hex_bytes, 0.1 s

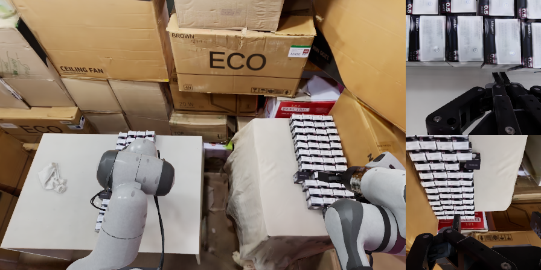R 417 793 303, 2 89 46, -100 0 4, 88. L -331 1351 438, -42 91 1, 3 0 100, 4. Camera 1381, 0 87 49, 100 0 0

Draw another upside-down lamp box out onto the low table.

80080080080080080000081B8017488207A575EC86
